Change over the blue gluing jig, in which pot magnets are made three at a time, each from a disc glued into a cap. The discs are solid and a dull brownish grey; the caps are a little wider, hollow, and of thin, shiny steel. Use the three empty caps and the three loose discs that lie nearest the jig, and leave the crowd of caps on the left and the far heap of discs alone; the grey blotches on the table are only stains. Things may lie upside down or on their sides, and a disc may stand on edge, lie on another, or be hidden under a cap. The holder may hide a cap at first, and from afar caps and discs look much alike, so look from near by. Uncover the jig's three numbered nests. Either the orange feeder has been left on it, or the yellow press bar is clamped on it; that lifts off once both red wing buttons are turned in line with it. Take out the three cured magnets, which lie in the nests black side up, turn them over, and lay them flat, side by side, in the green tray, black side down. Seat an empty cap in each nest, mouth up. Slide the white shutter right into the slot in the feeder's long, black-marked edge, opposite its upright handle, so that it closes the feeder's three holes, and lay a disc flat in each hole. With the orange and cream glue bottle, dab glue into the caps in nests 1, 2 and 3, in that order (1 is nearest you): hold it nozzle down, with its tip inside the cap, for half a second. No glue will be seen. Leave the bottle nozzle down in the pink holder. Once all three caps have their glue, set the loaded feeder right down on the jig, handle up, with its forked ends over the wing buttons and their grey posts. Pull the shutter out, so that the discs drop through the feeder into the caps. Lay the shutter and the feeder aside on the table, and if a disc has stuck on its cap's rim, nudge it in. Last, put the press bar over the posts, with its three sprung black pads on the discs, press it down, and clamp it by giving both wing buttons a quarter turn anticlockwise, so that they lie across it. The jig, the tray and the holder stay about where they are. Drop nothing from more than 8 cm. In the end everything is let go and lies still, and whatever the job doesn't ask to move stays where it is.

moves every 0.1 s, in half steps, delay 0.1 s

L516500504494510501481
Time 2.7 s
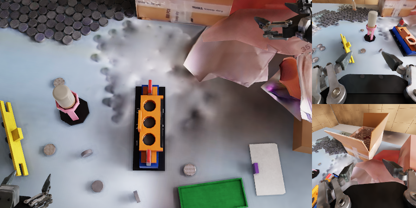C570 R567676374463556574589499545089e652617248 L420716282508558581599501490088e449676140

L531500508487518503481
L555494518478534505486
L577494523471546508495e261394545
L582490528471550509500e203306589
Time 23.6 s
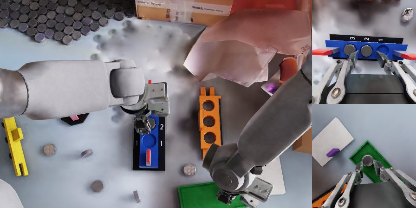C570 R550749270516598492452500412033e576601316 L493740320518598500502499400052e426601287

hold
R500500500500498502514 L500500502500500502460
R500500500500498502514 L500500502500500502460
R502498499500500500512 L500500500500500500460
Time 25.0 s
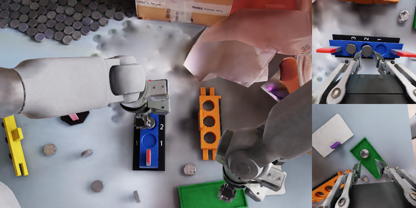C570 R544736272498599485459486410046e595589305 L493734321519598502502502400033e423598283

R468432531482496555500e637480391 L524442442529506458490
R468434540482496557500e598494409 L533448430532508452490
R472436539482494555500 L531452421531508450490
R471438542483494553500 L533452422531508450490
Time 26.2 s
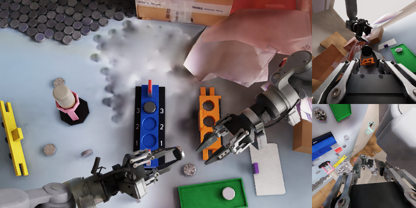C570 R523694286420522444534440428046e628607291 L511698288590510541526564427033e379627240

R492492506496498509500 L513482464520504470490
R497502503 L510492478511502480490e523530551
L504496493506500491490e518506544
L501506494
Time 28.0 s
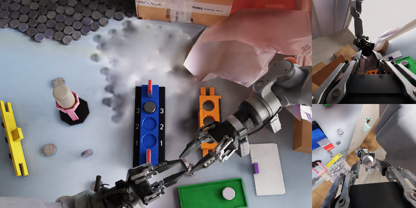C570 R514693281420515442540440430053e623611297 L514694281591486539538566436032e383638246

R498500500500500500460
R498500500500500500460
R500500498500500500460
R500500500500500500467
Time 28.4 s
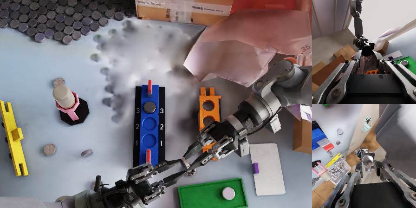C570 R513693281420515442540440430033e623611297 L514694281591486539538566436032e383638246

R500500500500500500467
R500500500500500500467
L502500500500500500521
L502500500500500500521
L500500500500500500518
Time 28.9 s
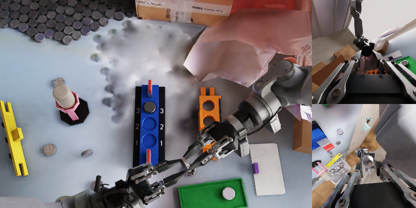C570 R513693281420515442540440430033e623611297 L514694281591486539538566436039e383638246

L500500500500500500507
hold
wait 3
R519498507 L478504490
R536498513502500499490 L455508483498500501500
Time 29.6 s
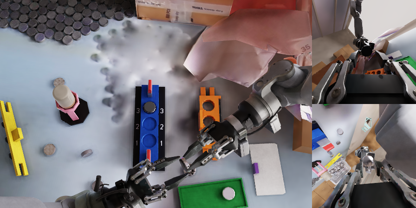C570 R514693281420515441540440431033e624609296 L513693280591485538538567436052e382636246

R540526506514504475490 L452532521479494518500e489438485
R533550491523506454490 L461546559465490533500e497408503
R527550480526504451490 L472540573460490540500
R525552475527502449490e486416472 L477542579457488541500
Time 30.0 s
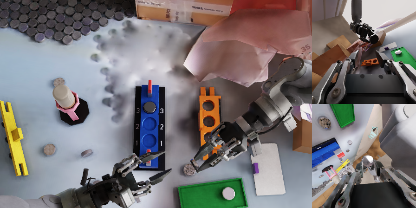C570 R522703281427544448521442421033e626600290 L503704290588514545531556423052e382622245

R525552473527502447490e466412486 L481538580459490542500
R528554468528500445490 L479540579459490543500e549398551
R528556468528500445490 L478542583457490543500e559410555
R525556465525500446490 L481538586459490542500
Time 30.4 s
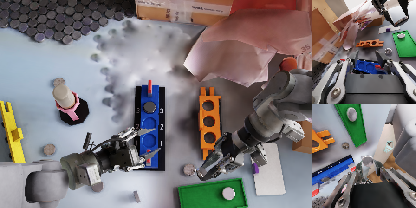C570 R527715278447575461499454411033e620587289 L498714304575551542524538411052e390604254

R525556465525500446490 L477538593461490542500
R525556463525498446490 L477540595459490542500
R524558459525496446490e328492580 L476540599461490542500
R524560459523496446490e293516584 L476538599463490541500
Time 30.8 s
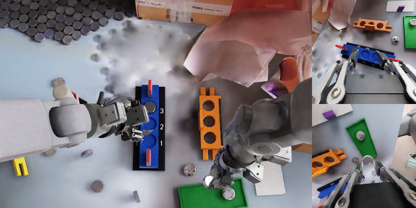C570 R533727275481596481480477405033e599581298 L493725319551583523524512404052e407592269

R523564462520494449490 L483528578475492529500e570516560
R516566467519496457490 L490518559485494519500e536528538
R505566479510496476490e404602549 L495510528492496508500
R497566485502494492490e479608542 L505500514
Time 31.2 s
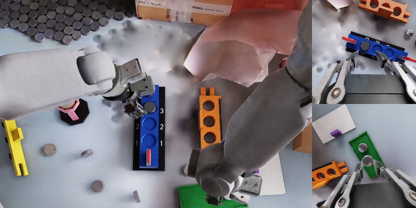C570 R538740270514599496476500403033e563589311 L489730332533594509527500404052e421593280

R497548489
R498530491 Le484514496
R500514500e526534512 Le484514496
R502506500e527524509
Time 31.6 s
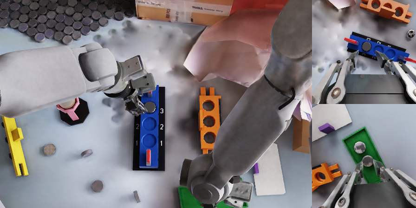C570 R538749269517599497478501403033e561603316 L489730333532594509527500404052e420594281

R499500498
hold
hold
hold
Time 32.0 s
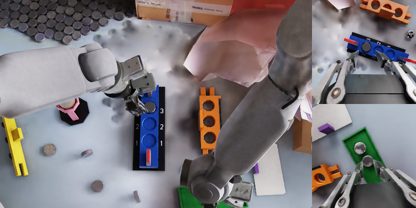C570 R538749268516599496477500403033e564605317 L490730333533594509527500404052e420596281

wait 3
R498500500500500500514 L506518501
R498500500500500500514 L511534505
R498482501500500500512e533506502 L514540501
R496464501500500500505e540490497 L514536503e493542513
R488458497 L511528505e490540508
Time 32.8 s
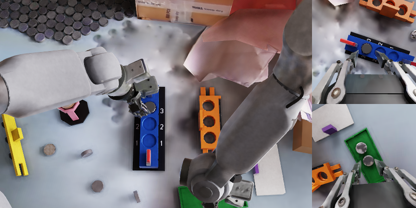C570 R538746268517598496477500403045e566604317 L491736333532594509527500404052e421600283

R489460503 L512524503
R493476504 L505512503
R495492503 L504504501
hold
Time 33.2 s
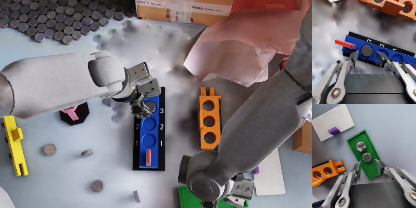C570 R536740269516599496477500403046e570599315 L493740333532594509527499404052e420605285

hold
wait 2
R497484505494500509508 L502500500500500498460
R491470510489498520508 L500500500500500498460
R488446524483498537506 L498500500500498500460
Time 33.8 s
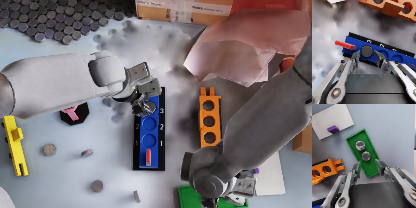C570 R535737269509599492479494402051e581596311 L493740334533594509527500404033e420605285

R485426527474498549500e700438404 L500500500500500500468
R484418533473502553500e681442381 L500474498500500500468
R484414539473498553500e652466380 L501448496500500500468e482474481
R483412545472500555500e629494393 L511430478516504485490e438474450
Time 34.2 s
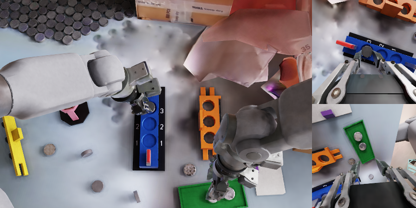C570 R530724271479594474490472405053e610590298 L493737333533594509528500404033e418604283

R482414547472500555500e598516417 L521428456532508471490
R486420548475500554500 L528436420536512461490
R485424544473500551500 L535440408539516456490
R483426543473498551500e518538500 L533444405539514456490
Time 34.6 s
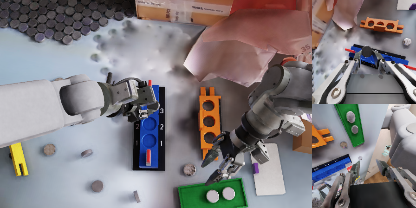C570 R525703278443567452512449415053e629594284 L498720325557576532523523405033e399603265

R484428541473496551500 L531446405539514456490
R487434538474496547500 L533446405540514454490e428570406
R485438536475498545500 L530448409537512456490e442580416
R490458524482498533500 L529448412537512456490
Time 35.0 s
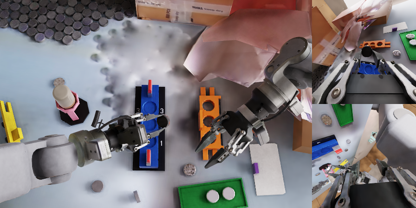C570 R521686285426531440535442427053e630601287 L504707309580541544524546414033e384615248

R494480515489498520500 L527446416540512454490
R496492507496500509500 L524450419540510454490
L522452425537510456490
Re495494505 L521452429537510458490
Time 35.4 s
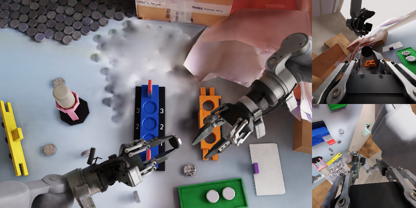C570 R521683287424522438541442429053e628605290 L510695294591502542533561428033e380630241

Re495494505 L520454433538510460490
L515470454525508471490e526548547
L510484474514504483490e528520556
L505494487508504494490
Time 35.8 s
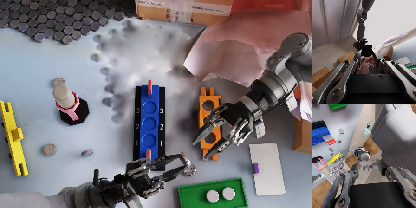C570 R521683287424522439541442429053e628605290 L514685282589468532545567441033e383643246

L501504494
L498502500
hold
hold
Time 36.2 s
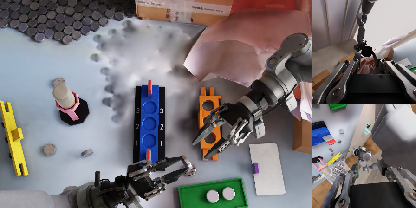C570 R521683287424522439541442429053e628605291 L514686281589468531545567441033e385644249

R488504491
R476508480
R472506471
R472506473
R477504478
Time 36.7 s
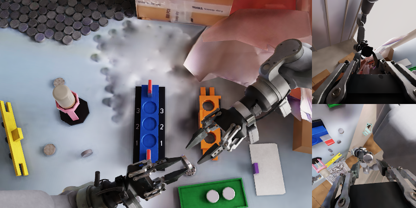C570 R515685283424523439540442429053e626605292 L514686281589468531545567441033e385644249

R482504481
R490502489
R496500493
R499498498
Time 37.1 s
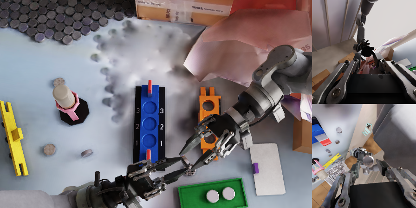C570 R513686281424522439540442429053e625605293 L514686281589468531545567441033e385644249

hold
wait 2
R498498500500500500460
R499500498500500500460
R500500498500500500460
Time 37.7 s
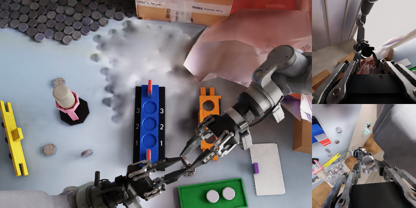C570 R513686281424522439540442429033e625605293 L514686281589468531545567441033e385644249

R500500500500500500468
R500500500500500500468
R500500500500500500468
L500500500500500500521
L500500500500500500521
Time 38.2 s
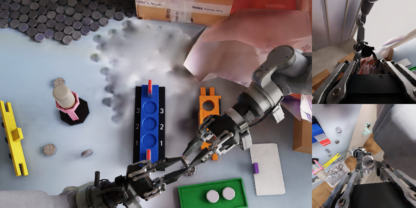C570 R513686281424522439540442429033e625605293 L514686281589468531545567441033e385644249

L500500500500500500518
L500500500500500500507
hold
hold
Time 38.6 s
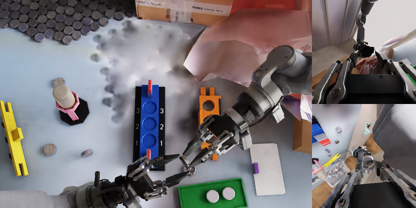C570 R513686281424522439541442429033e626605292 L514686281589468531545567441052e384642248

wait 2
R517496506 L479510493
R535490510500500498490 L456518485
R532524504512504476490 L423544502490496524500e474428463
R521558491522506458490 L405560518479494544500e467380443
R512564474526504453490 L394554528477494554500
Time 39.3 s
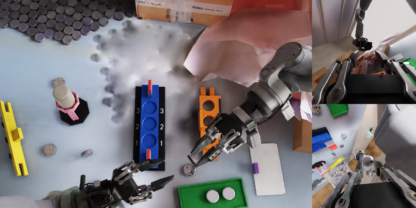C570 R519692281428539443529442424033e627600289 L500694281593484535535568436052e381631240

R509566471526504451490e474428488 L394554530476496556500
R508568467527504449490e454422503 L395550534476496556500
R513570464527504447490 L393552534476496556500
R513572462527502447490 L392554531476496558500
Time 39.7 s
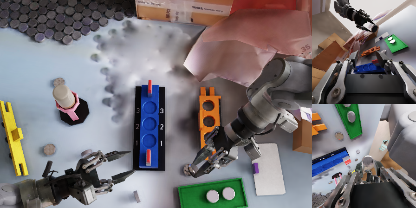C570 R520706278444570456506451413033e622589288 L481705287590524536513565425052e380608230

R511570462525500446490 L390558531475496560500
R510572459525500446490 L390558529475496560500e568394549
R510574457525500448490 L391560527475496560500e567420545
R511574455525498448490e283494573 L390556531476496558500
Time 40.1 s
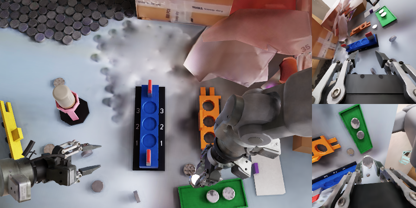C570 R523723273479595478483474405033e594582299 L456719293566569529489547412052e395582242

R512576460525498446490e260522563 L389556533474498557500
R510576465522496452490 L389558533473498559500e576472578
R502576467518498461490 L391560533473498559500e568496578
R496574481510498478490e402600532 L399554533475498554500
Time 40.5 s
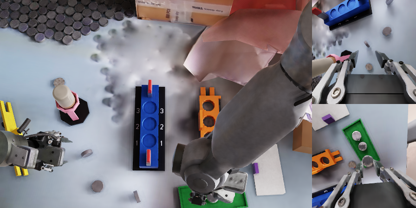C570 R526738268514599495475498403033e558589310 L432731298529595513478520405052e411575257

R495568488502496492490e478604538 L403552536477498552500
R498548489 L427540528484498539500
R501530494 L456526518490500524500e512528534
R502514500e521534513 L479514509495500511500e492518508
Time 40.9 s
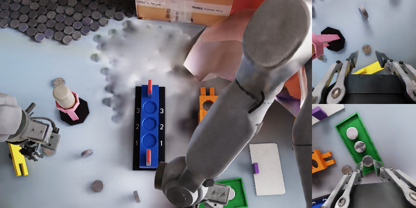C570 R525747266517599496477500403033e549602315 L418739303503600501476502403052e421577270

R502506500e524526512 L498504510
R497502495 L499500504
hold
hold
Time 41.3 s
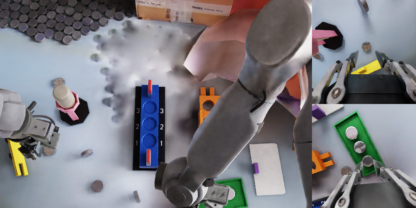C570 R526749266517598496477500403033e551606316 L417740303500600500476500403052e420579271

hold
hold
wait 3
R500500500500500500514 L502518499
R500500500500500500514 L503536497
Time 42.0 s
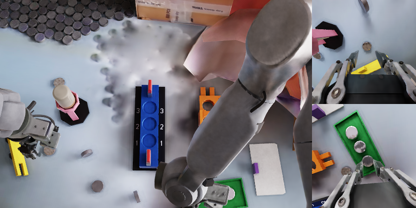C570 R526749266517598496477500403033e552606316 L416740304500600500476500403052e420580271

R498480501500500500512e543516510 L503542495
R493462502500500500505e557510510 L502540499e475538508
R487458493 L502532500e474532504
R488460497 L504526499
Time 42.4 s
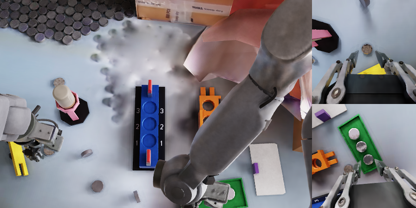C570 R525743267517598496477500403045e558607317 L417749303499600500476500403052e417586274

R495476503e519490498 L502514500
R497490503e514504501 L500506500
R499498496
R501500496
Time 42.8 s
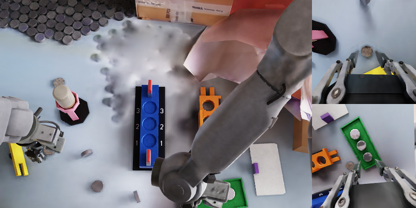C570 R524740267517598496477500403045e561605317 L417750303500600500476500403052e416588275

R503500497
hold
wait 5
R489490512493504511509 L500500500498500500460
R478480522485508521509 L500500500498500500460
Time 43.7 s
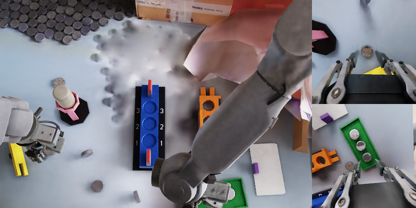C570 R524740267516599495477499403046e565605317 L417750303500600500476500403048e416588275

R467462543473514537506 L500500500500500500460
R455450557464518547500e689486457 L502500500500500500463
R454446571464524549500e662490444 L502474499500500498463
R459448576464522547500 L502450499500500498463
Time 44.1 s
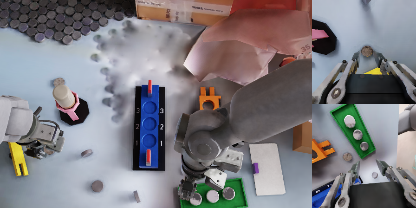C570 R515732273487595472475470408053e594605312 L417750304500600500476500403039e415588274

R459450575462522546500 L527436498512500484490
R456452572462522548500e546514478 L557436495523500466490e434458406
R455452574464522549500e512508495 L578442486527500455490e408480385
R467460576465518543500 L589446491531500448490
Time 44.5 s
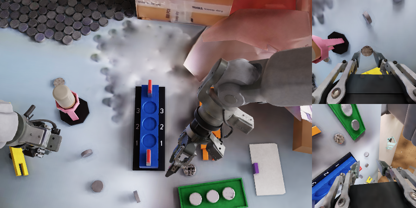C570 R503718287446568450483433428053e611611306 L426736305520597515477519405039e406581258

R462458571463518544500 L594448488532500446490
R460460571462518546500 L590448487534498446490
R459460566464518547500e469570525 L592448487534498446490e417568392
R460464562465516543500e458572527 L592450487532500446490e423590395
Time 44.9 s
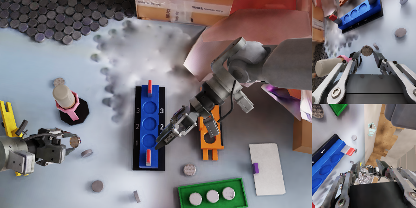C570 R494706300422528444504413451053e610621308 L446726303555575537490550414039e389590237

R474480541475510529500 L590448493534500444490
R481494528485508519500 L590448493534500444490
R488496514493504511500 L588450493532500446490
R495500505 L586450494531500448490
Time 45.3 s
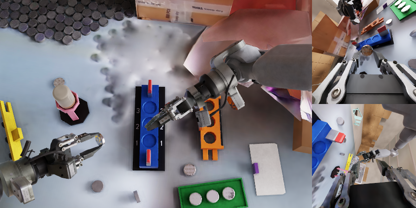C570 R491702306416509446515409462053e605630311 L463715302576542550510568428039e378608224

L582454493531500448490e494598540
L580460491529500449490e507596574
L560478490519500465490
L539490491511502478490
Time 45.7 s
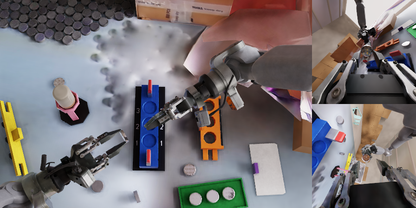C570 R490703306416508447515409462053e605631311 L481704301584498555538575446039e377627231

L517494498507500489490
L504502499e506502518
L500502500e503494511
hold
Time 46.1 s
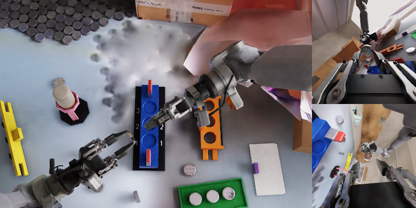C570 R490702306416508447516409462053e605631311 L483703301583492555541575448039e378632236

hold
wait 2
R486500490
R474500481500498498500
R467500474
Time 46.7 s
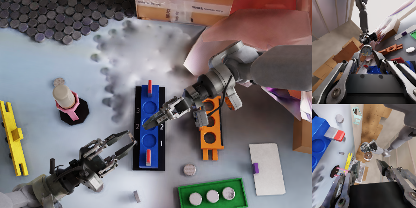C570 R488703306416508447515409462053e604631311 L483703301584492554541575448039e378631237

R469500476
R474500479
R479502483e479490509
R490502489e484490506
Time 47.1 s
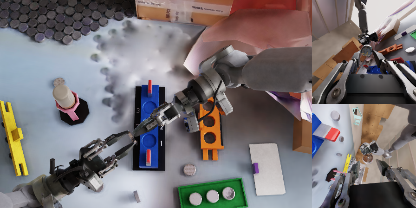C570 R482702302416508447516409462053e601631312 L483703301584492554541575448039e378631237

R500504492
R503502497
hold
R502504499
R502504500
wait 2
R502502499500500498460
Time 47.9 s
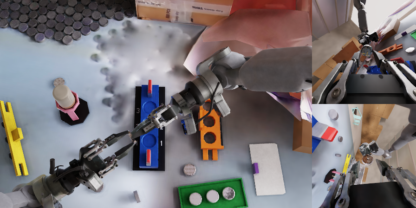C570 R481702301416508446515409462053e600630313 L483703301584492554541575448039e378631237

R502502499500500498460
R500500498500500500460
R500500498500500500464
R502500499500500500464
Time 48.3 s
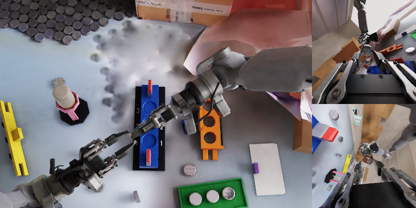C570 R481703301416509446515409462037e600630313 L483703301584492554541575448039e378631237

R502500499500500500464
L500500500500500500516
L500500500500500500516
L500500500500500500514
L500500500500500500506
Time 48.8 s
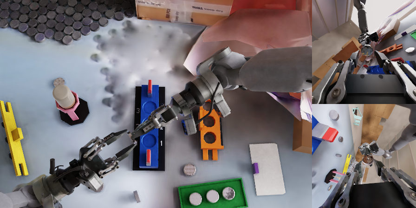C570 R482703300416509446515409462037e600630313 L483703301584492554541575448050e378631237

hold
hold
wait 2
R516498512 L480500489
R530498522500500498490 L459502476
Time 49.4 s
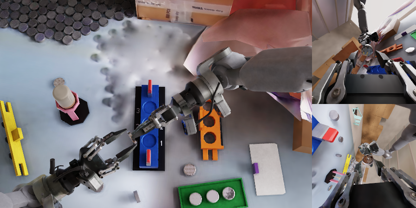C570 R482702300417509446515409462037e601629313 L482703301584492554541575448053e378630235

R527510523508506477490 L444472503490502514500
R517516516517512457490 L440440535483506527500e488388406
R509506506520512451490 L439404564488508534500e505366427
R506504501520512449490e505390481 L439414572484510539500
